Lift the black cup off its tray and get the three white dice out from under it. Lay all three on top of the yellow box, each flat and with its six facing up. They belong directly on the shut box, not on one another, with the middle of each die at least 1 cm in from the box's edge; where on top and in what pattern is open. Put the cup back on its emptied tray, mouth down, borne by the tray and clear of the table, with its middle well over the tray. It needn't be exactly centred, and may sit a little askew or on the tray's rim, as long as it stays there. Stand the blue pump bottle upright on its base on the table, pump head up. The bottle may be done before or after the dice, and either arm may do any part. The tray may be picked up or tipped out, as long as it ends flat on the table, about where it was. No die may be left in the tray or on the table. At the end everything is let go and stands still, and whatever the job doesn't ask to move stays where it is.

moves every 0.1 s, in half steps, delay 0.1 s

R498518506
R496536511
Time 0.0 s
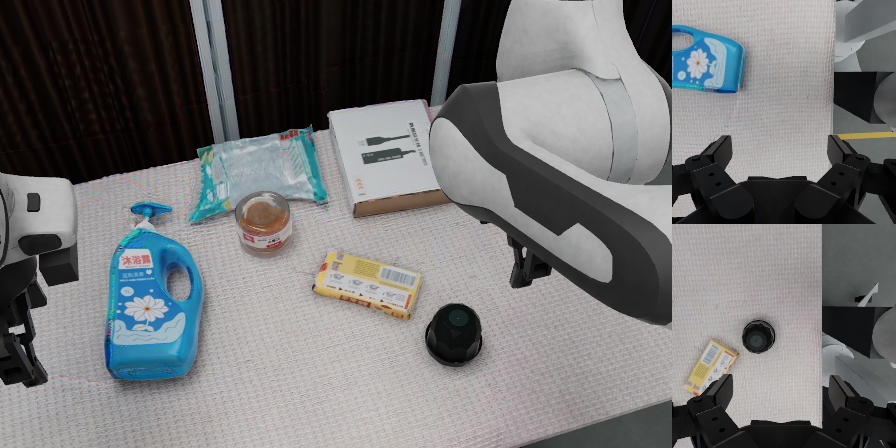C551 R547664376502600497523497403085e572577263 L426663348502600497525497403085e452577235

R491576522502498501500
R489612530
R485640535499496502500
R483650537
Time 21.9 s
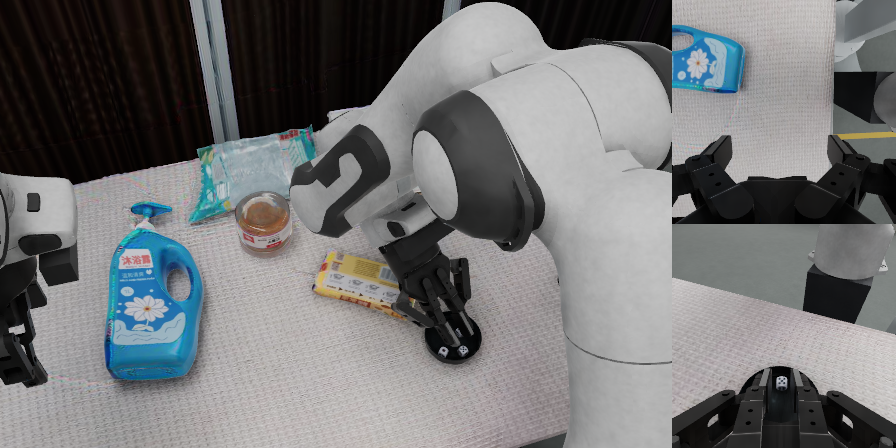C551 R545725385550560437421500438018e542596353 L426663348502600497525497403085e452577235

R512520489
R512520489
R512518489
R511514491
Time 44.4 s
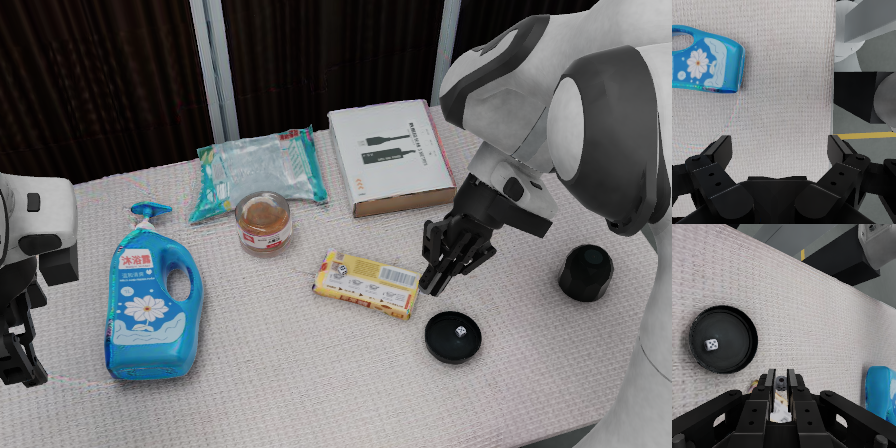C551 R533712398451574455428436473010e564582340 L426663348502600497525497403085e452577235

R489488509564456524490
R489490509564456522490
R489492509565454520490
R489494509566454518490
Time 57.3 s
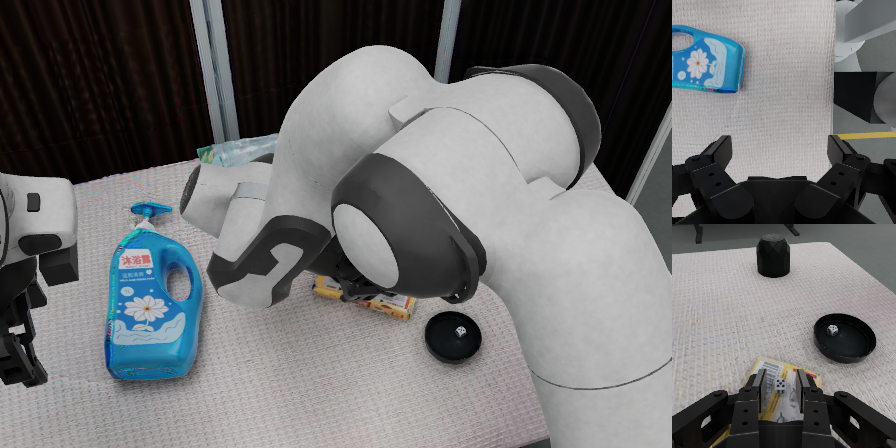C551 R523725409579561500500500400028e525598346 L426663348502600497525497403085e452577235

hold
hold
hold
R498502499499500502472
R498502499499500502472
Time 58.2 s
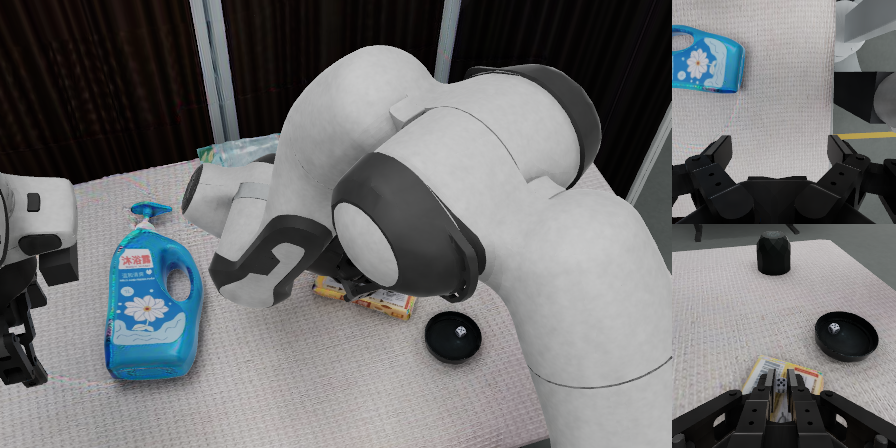C551 R523725409579561500500500400010e526598346 L426663348502600497525497403085e452577235

R499494498500500500490
R497488497
R494472498
R490458497
R485444500490496520490
R484434499482492538490
R487438496472490558490
R496446493466488569490
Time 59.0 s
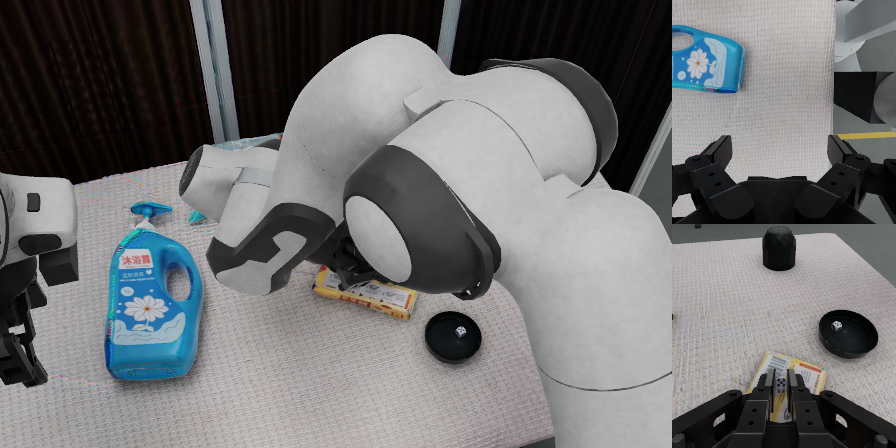C551 R519721412570571499502496400010e531594344 L426663348502600497525497403085e452577235

R504456487467484574490
R505466483467482574490
R500474479471480575490
R494478477473478575490
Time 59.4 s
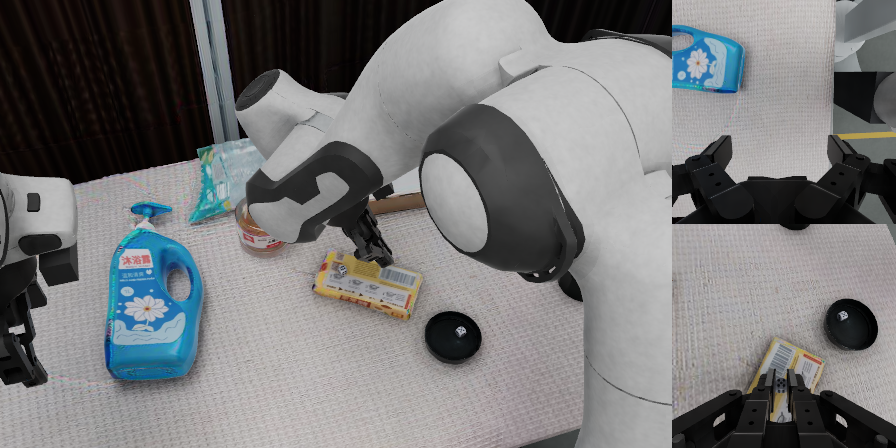C551 R519717414540591489512483402010e543585341 L426663348502600497525497403085e452577235

R491482481477476575490
R491482483479476575490
R490484484483476576490
R489484488487476578490
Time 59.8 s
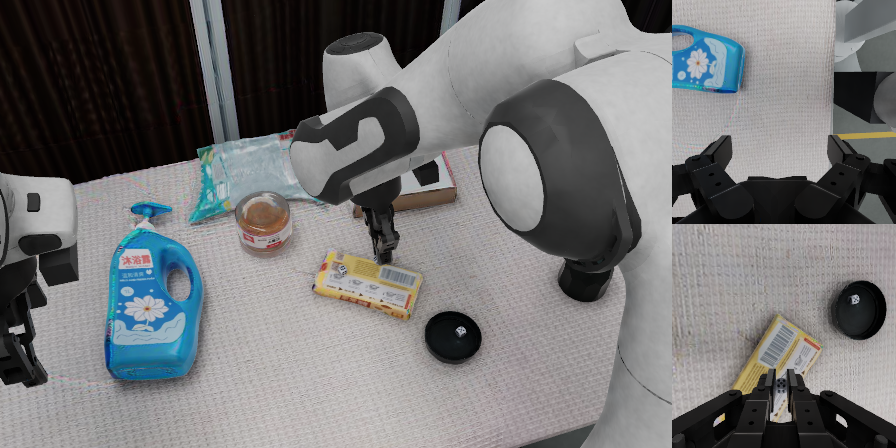C551 R518716413504598479528479406010e553582339 L426663348502600497525497403085e452577235

R488486490491476577490
R488488492493476577490
R485494493495476578490
R481500492494476580490
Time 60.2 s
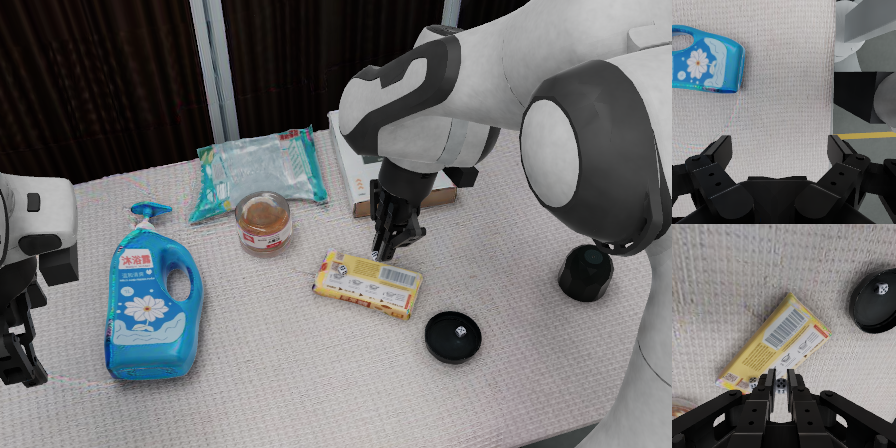C551 R518714414470592474542488410010e560582341 L426663348502600497525497403085e452577235

R481518492495480563490
R480532498497486545490
R475536501498490529490
R468532501498490520490
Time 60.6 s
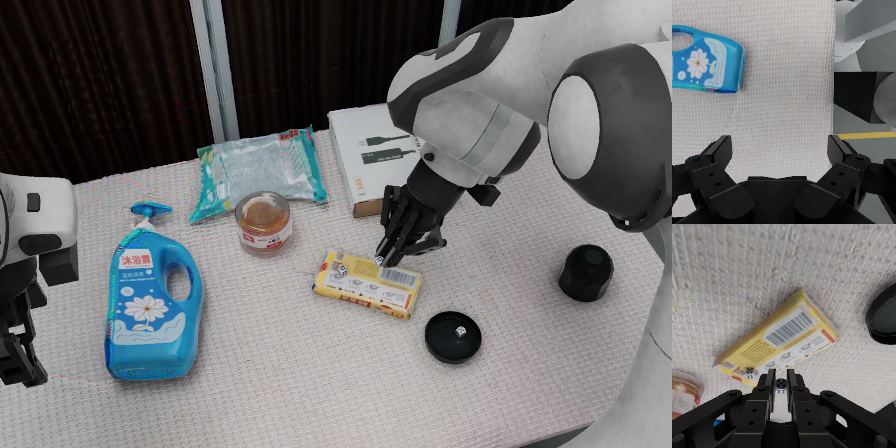C551 R519719413451582470548497413010e565585346 L426663348502600497525497403085e452577235

R470522501500492515490
R475514505503494511490
R479512506503496511490
R483512507503496509490
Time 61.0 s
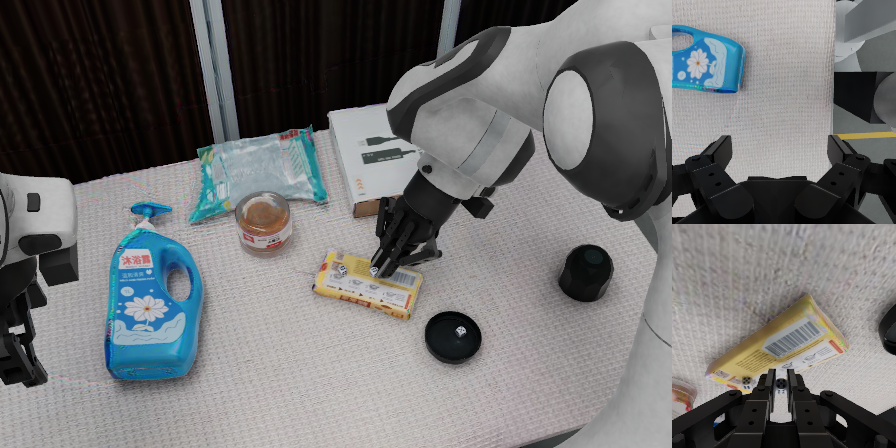C551 R518723412450580468550496414010e565588350 L426663348502600497525497403085e452577235

R485514508503496509490
R485516508504496507490
R485512508504496507490
R486508506504496507490
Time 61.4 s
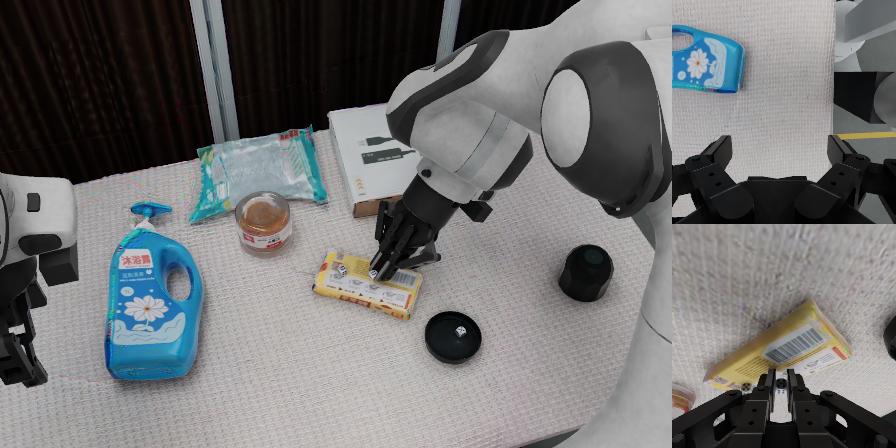C551 R518725412450580467550496414010e565589351 L426663348502600497525497403085e452577235

R486502506504496507490
R486498506504496507490
R486498506504496507490
R486498506504496507490
R486498506504496507490
R486498506504496507490
R486498506504496507490
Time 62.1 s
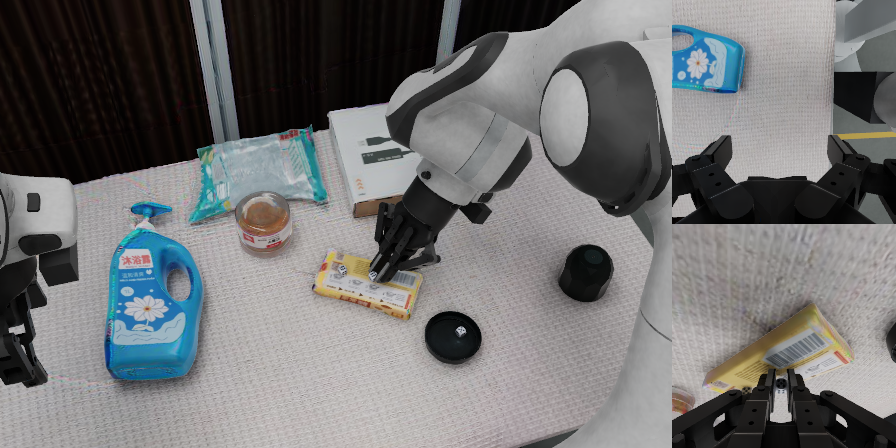C551 R517726413449580467551497414010e565590352 L426663348502600497525497403085e452577235

R486498504504498507490
R491498503
R496500501
hold
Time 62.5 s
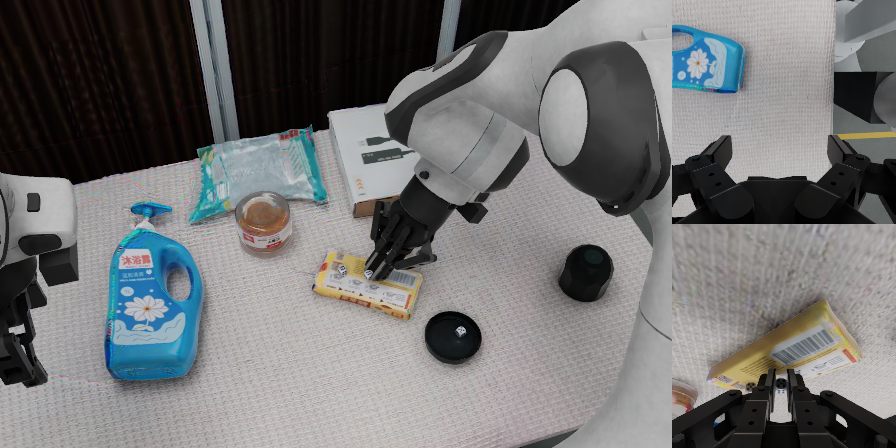C551 R516726413447579468552499414010e565590352 L426663348502600497525497403085e452577235

hold
hold
R500498500500500500517
R500498500500500500517
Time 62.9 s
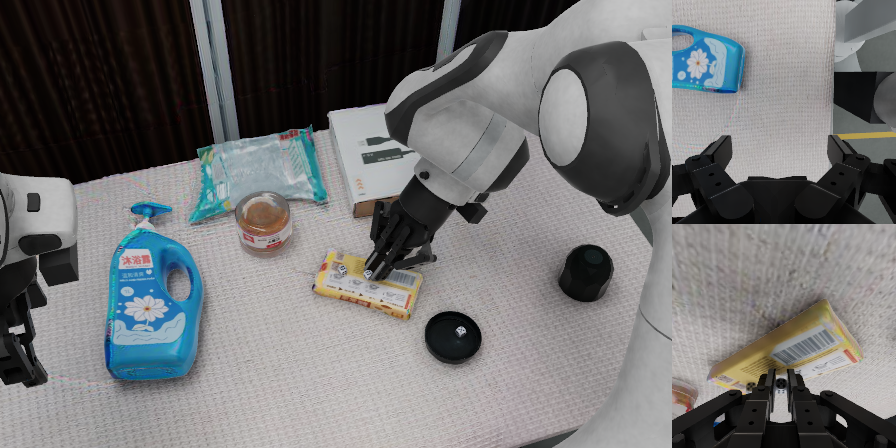C551 R516726413447579468552500414011e565590352 L426663348502600497525497403085e452577235

R500498500500500500517
R500500500500500500508
R502488501
R502478501
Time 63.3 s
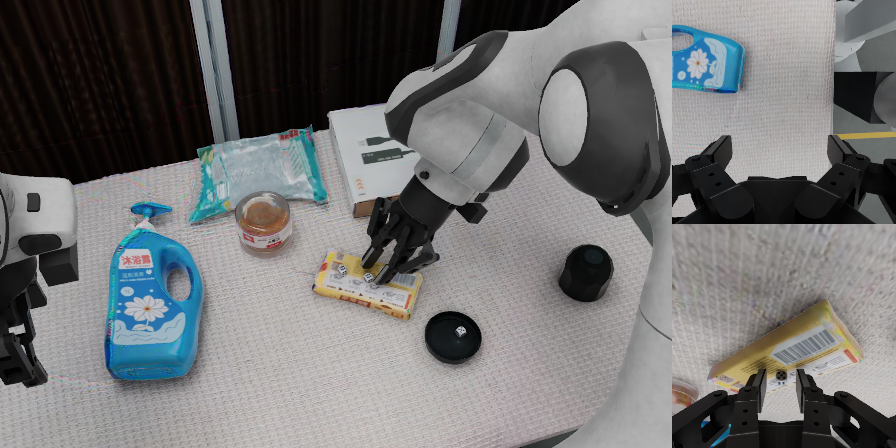C551 R516726413447579468552500414028e565590352 L426663348502600497525497403085e452577235

R509454497504500493500
R517432493508500486500
R529432473519500466500
R541440454526500447500
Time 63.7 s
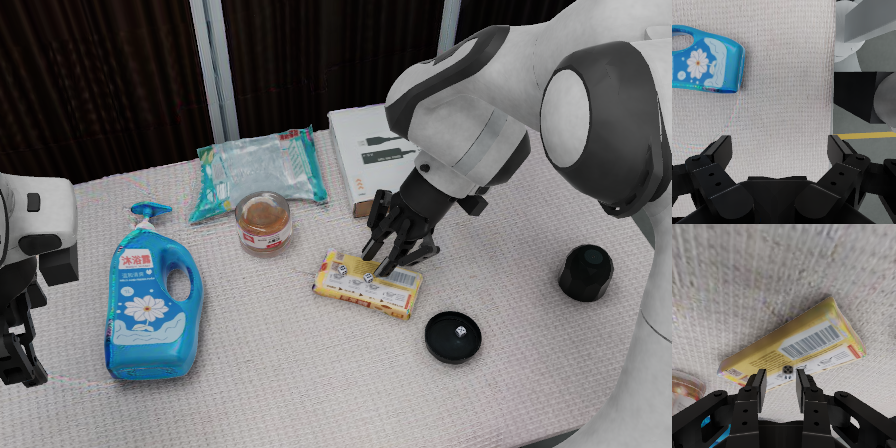C551 R516722415448580471552502414028e565588350 L426663348502600497525497403085e452577235

R546456432533502433500
R547466420537502426500
R550472419539504428500
R553474422539504433500
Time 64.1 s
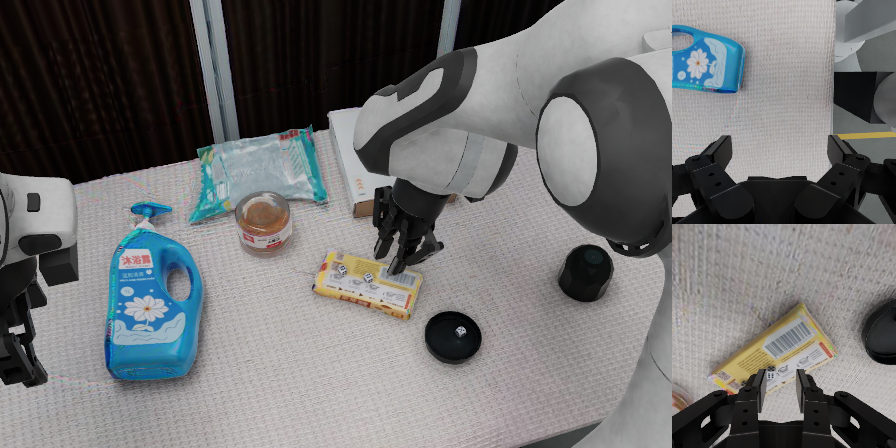C551 R521718410480597487554499416028e559579336 L426663348502600497525497403085e452577235

R553478430537504440500
R550480438535506446500
R546482445536506450500
R544482451536506450500
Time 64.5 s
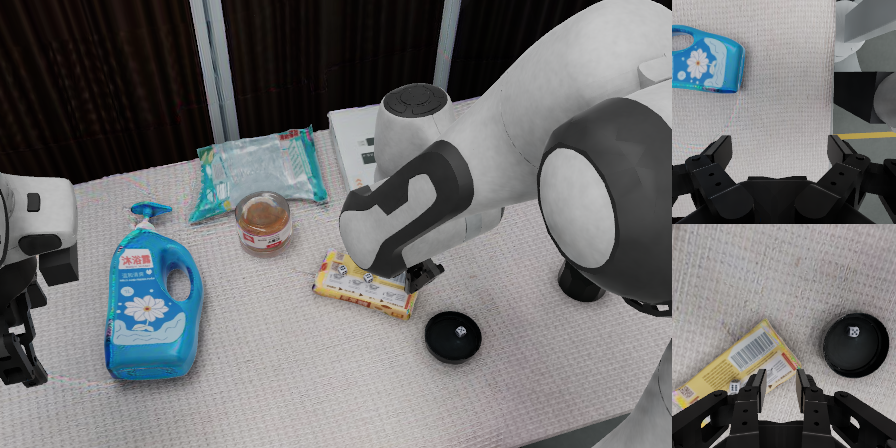C551 R527717403510599504554497416028e557575325 L426663348502600497525497403085e452577235

R542484450539506449500
R545484449540506445500
R552484447543506440500
R554482447547506435500
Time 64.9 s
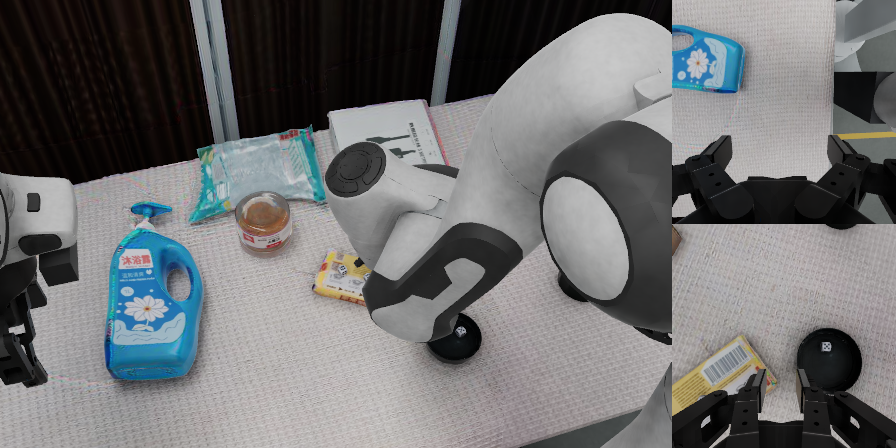C551 R531718397532593518554497416028e555574322 L426663348502600497525497403085e452577235

R553484451550506434500
R551488455550504432500
R544502474540502450500
R536518490531502466500
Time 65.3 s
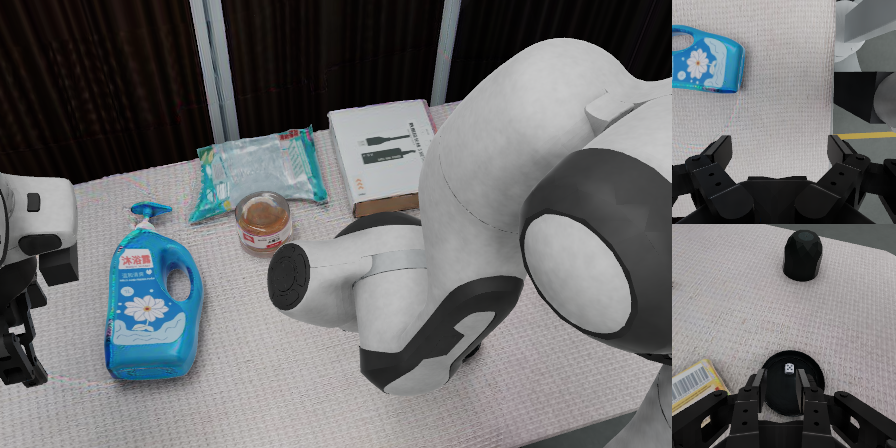C551 R539718387563569536553496415028e550575322 L426663348502600497525497403085e452577235

R531522507522502482500
R530520519516504488500
R522514525515502492500
R518512529514502494500
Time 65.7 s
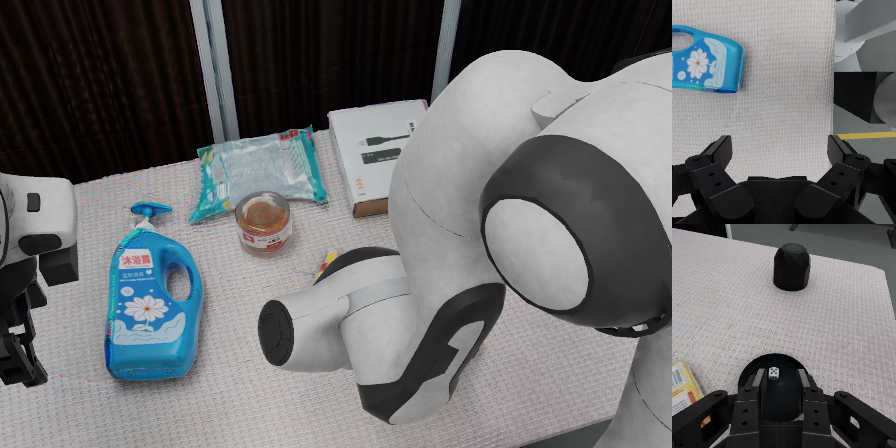C551 R542723386567564538552496415028e546578328 L426663348502600497525497403085e452577235

R515504526514502496500
R514498521512502495500
R511492518512502495500
R511488518514502496500
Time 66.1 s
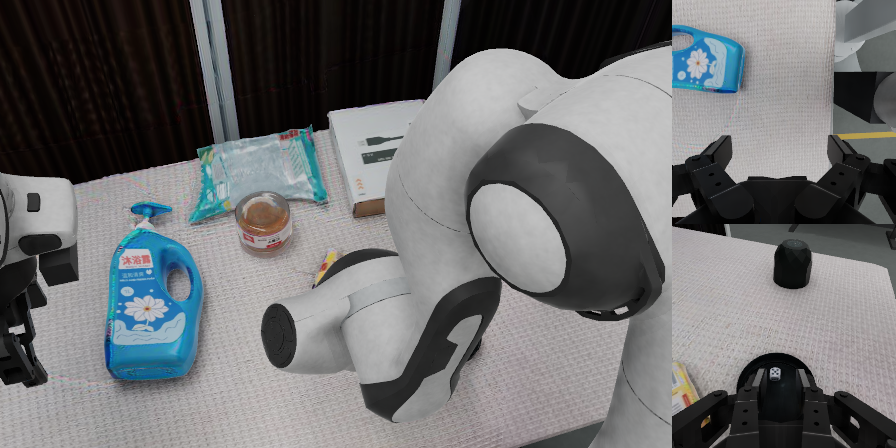C551 R543725387567563538552496415028e545579331 L426663348502600497525497403085e452577235

R511488518514500496500
R511486518513500498500
R511488518511500497500
R512488516511502497500
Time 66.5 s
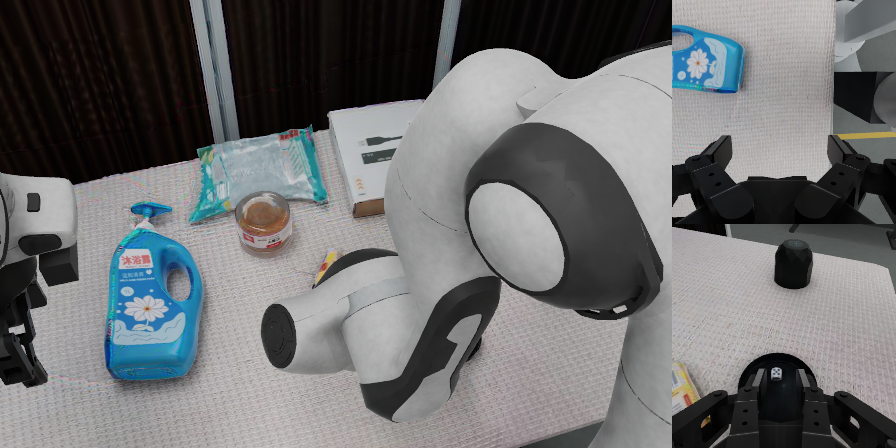C551 R543725387567563538552496415028e545579331 L426663348502600497525497403085e452577235

R512488516511502497500
R512488516511502497500
R512488516511502497500
R510488516511502497500
R509488513511500497500
R506492508507500498500
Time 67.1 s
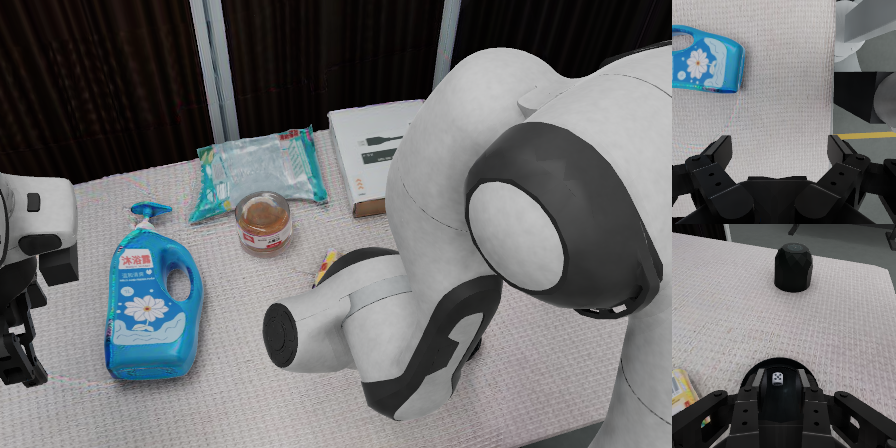C551 R544724388568562539551498414028e545579331 L426663348502600497525497403085e452577235

R503492505507500498500
R503494505
R503494505
R503494505
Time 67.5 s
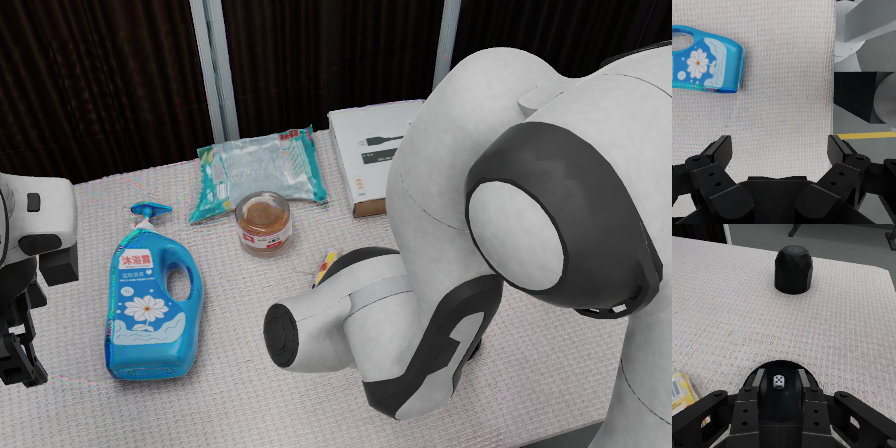C551 R544724389568562540551499414028e545579331 L426663348502600497525497403085e452577235

R503494505
R501494504
R501496502
hold
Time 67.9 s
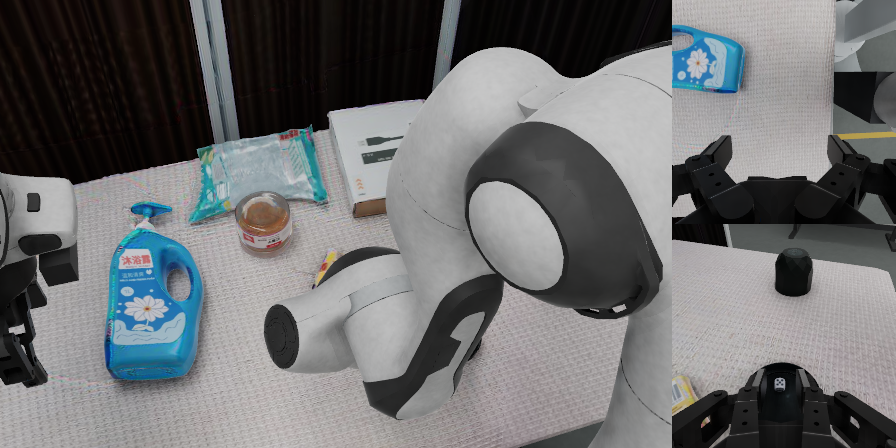C551 R544724389568561540551500414028e545579331 L426663348502600497525497403085e452577235

hold
hold
R501504502
R503512503
R507518504
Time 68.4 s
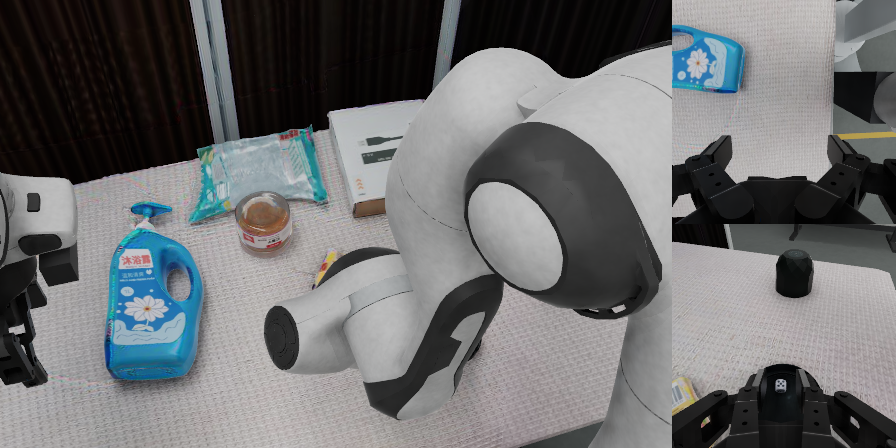C551 R544724389568560541551500414028e545580331 L426663348502600497525497403085e452577235

R507522504
R505520504
R503520505
R503520505
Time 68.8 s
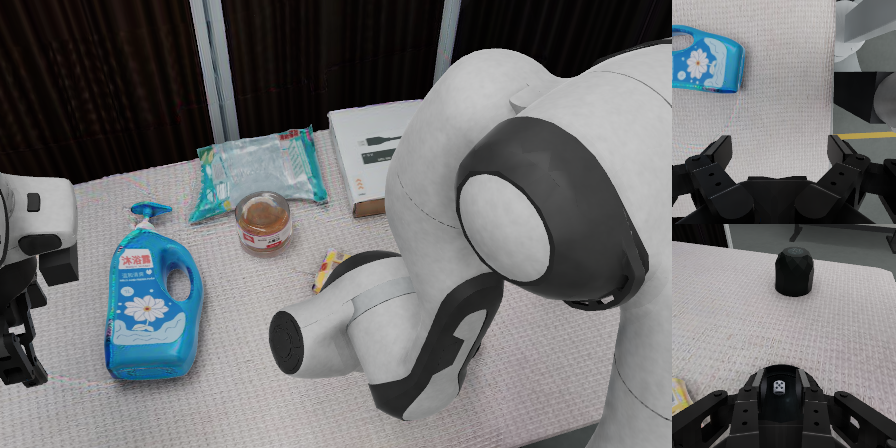C551 R546726390569560541552500414028e544581334 L426663348502600497525497403085e452577235

R503518505
R503518505
R501516504
R499512502
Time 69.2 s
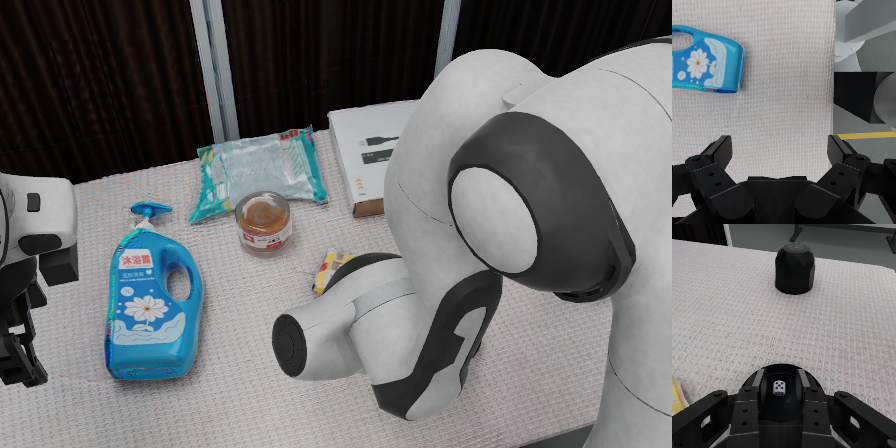C551 R547728390569559542552500414028e543582335 L426663348502600497525497403085e452577235

R498510501
R498506501
R498504501
R498504501
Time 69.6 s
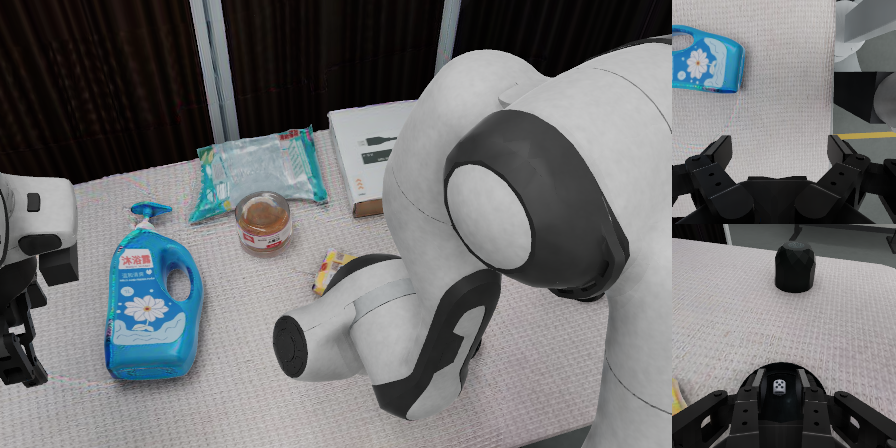C551 R546729391569559541551500414028e543583336 L426663348502600497525497403085e452577235

R498504501
R498504501
R498504501
R498504501
R498504499
R498504499
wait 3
R498504499498502501472
R498504499498502501472
R500502500498502501476
R501502498498502501486
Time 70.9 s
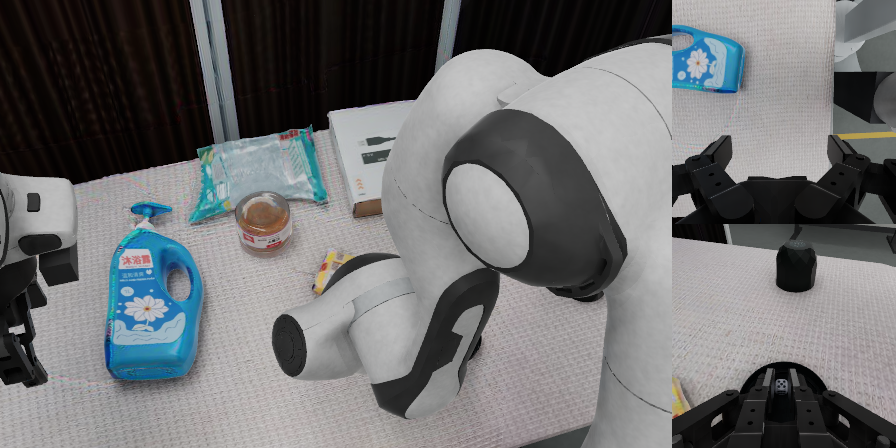C551 R546729391569560541551500414010e543583336 L426663348502600497525497403085e452577235

R501502496498502501490
R499502496498502501490
R499496496498502501490
R497488495
R495474494
R492458491
R484438497485500514490
R474420503473496525490
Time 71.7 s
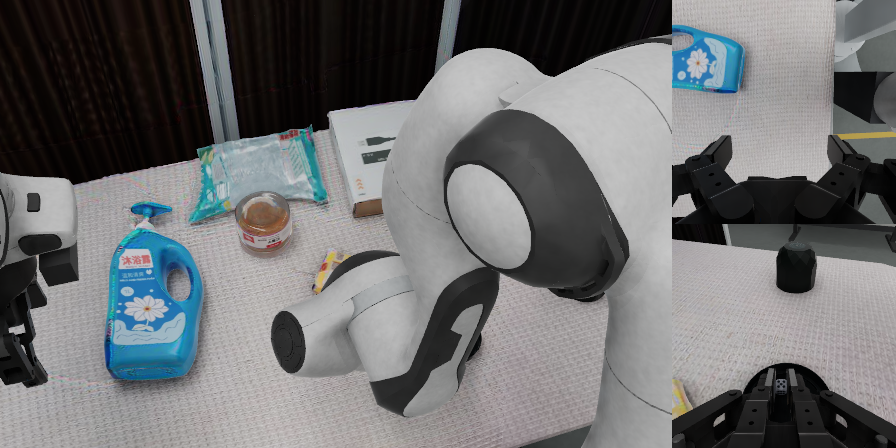C551 R545728391568561540550500414010e545581334 L426663348502600497525497403085e452577235

R471422514460494542490
R478428523453492552490
R486442525450490556490
R489456522452490554490
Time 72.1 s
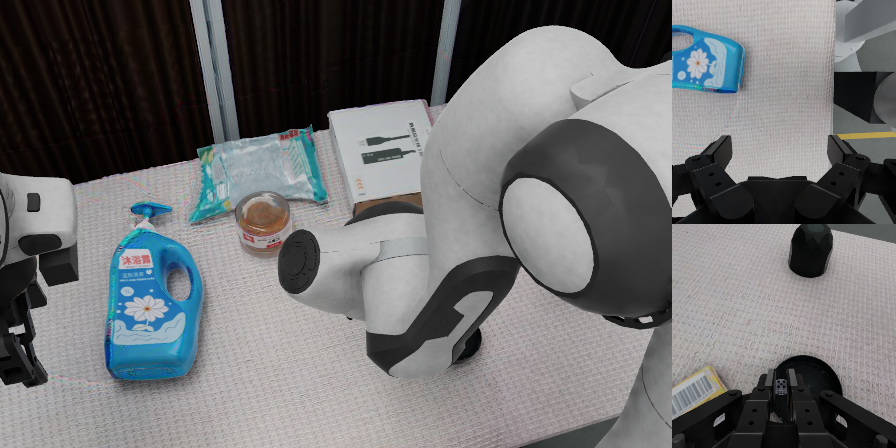C551 R539720396551582525552493415010e552576326 L426663348502600497525497403085e452577235

R487470517455488553490
R479478514459486552490
R473482519461486551490
R472482525463486552490
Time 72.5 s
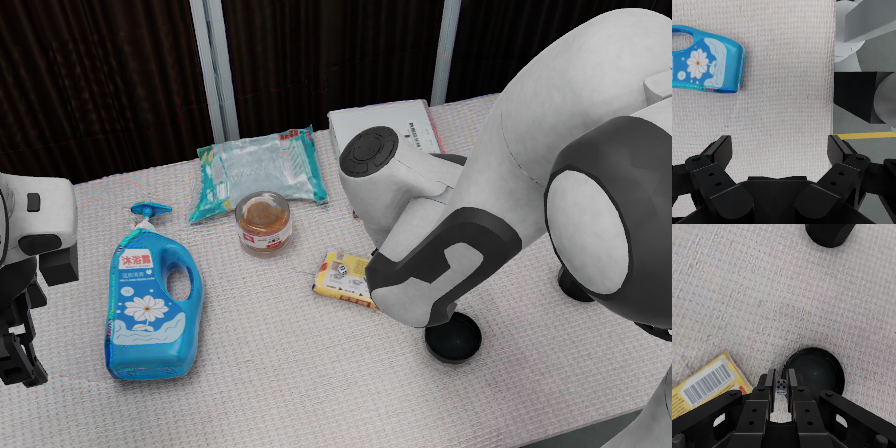C551 R537717399527596505557488418010e557574322 L426663348502600497525497403085e452577235

R469482532462486555490
R468486536461484559490
R465492539455484564490
R460496542454484568490
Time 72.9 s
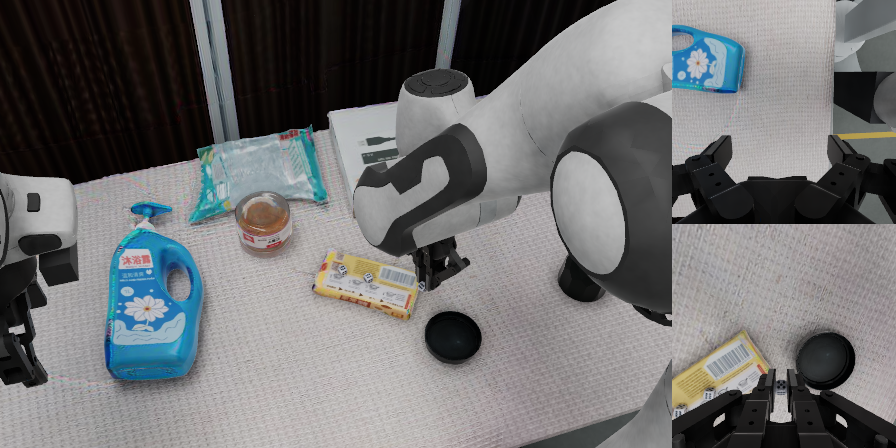C551 R533714403499599486563490423010e559575327 L426663348502600497525497403085e452577235

R455500545453484571490
R449502549454484576490
R453518544464486564490
R457532539473488554490
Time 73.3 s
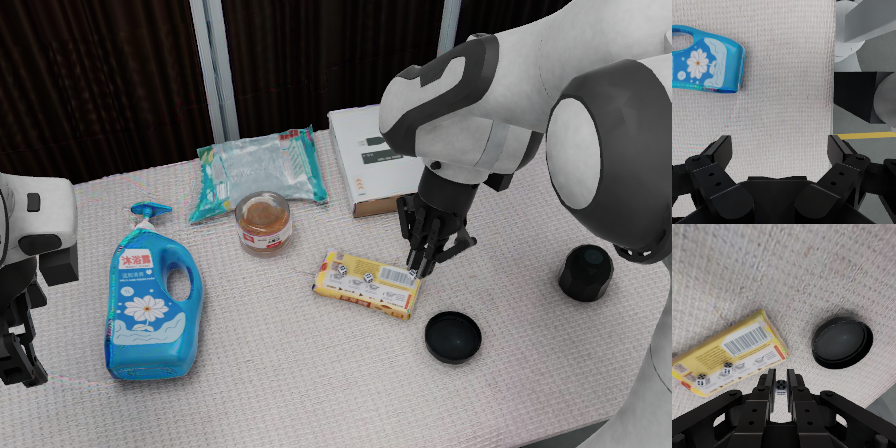C551 R530714407471588464569493428010e562581339 L426663348502600497525497403085e452577235

R463540526484490537490
R466538517492492527490
R470524510497494518490
R473510506500496515490
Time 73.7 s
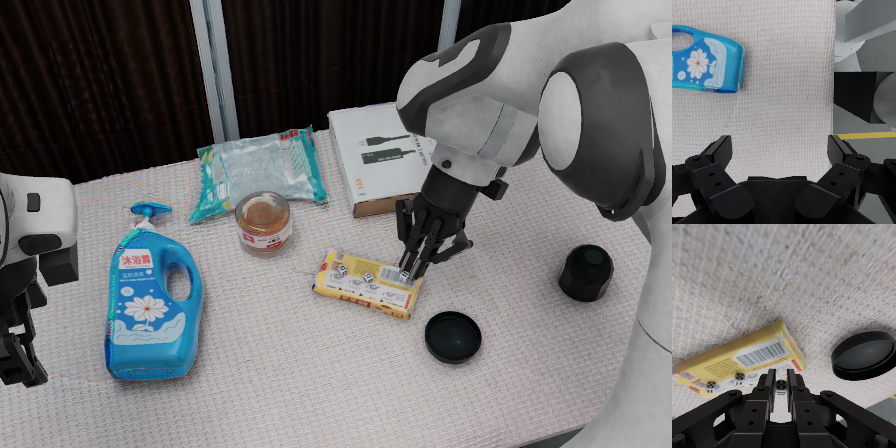C551 R528723410463582456571495430010e564588350 L426663348502600497525497403085e452577235

R479502508502496513490
R481500507502498513490
R483504507502498513490
R483508507505498512490
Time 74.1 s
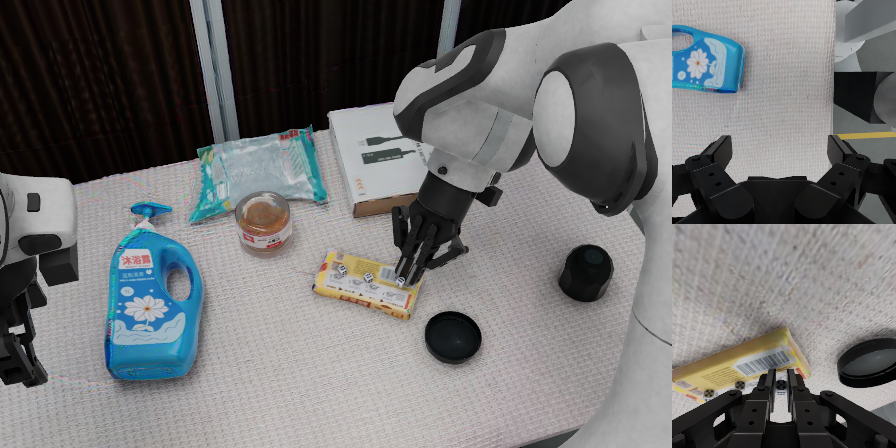C551 R527725410462581455571495430010e564591353 L426663348502600497525497403085e452577235

R485504508505498512490
R484500510505498512490
R484498510505498512490
R484498510505498512490
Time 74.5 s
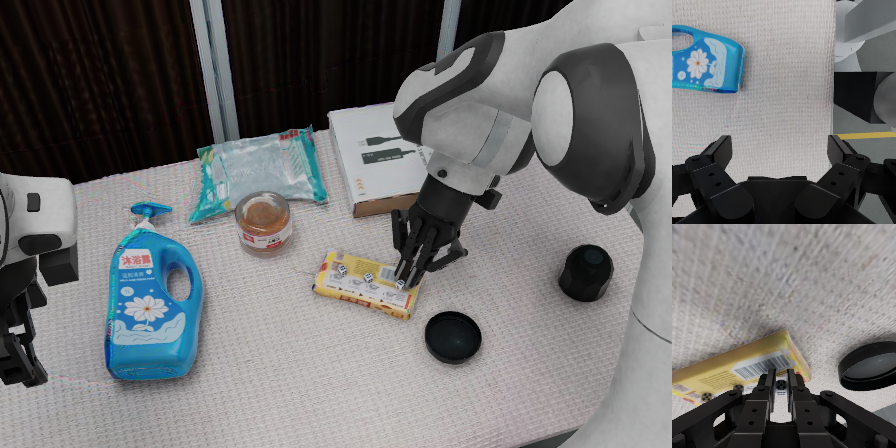C551 R527726410462581455571495430010e565591353 L426663348502600497525497403085e452577235

R484498510505500512490
R484498510505500512490
R484498510505500512490
R484498510505498510490
R484498510505498510490
R487498509503498509490
R487496509504500507490
R487496509504500507490
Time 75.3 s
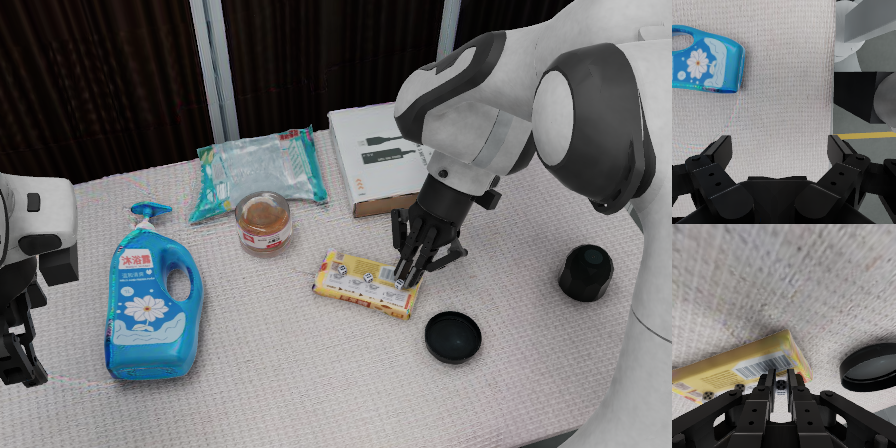C551 R527726410461580455572496431010e565591353 L426663348502600497525497403085e452577235

R487496509504500507490
R487496509504500507490
R487496509504500507490
R487496509504500507490
R492496506503498505490
R497496503
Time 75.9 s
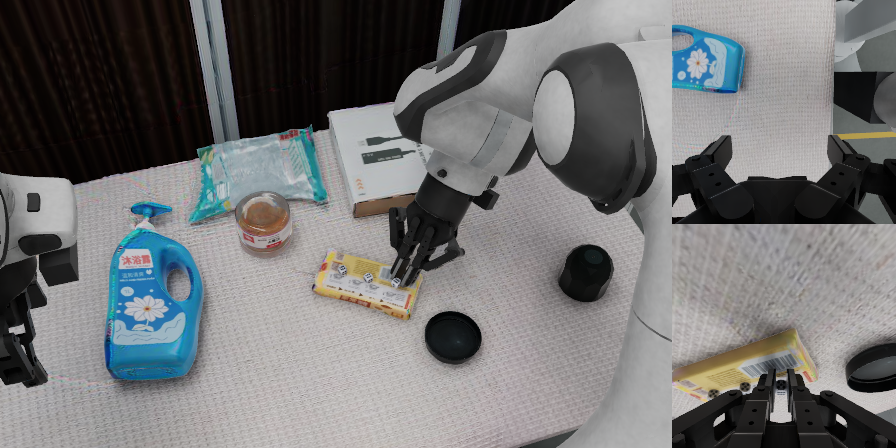C551 R525726411459580456572499430010e565592354 L426663348502600497525497403085e452577235

hold
hold
hold
hold
R501498498500500500518
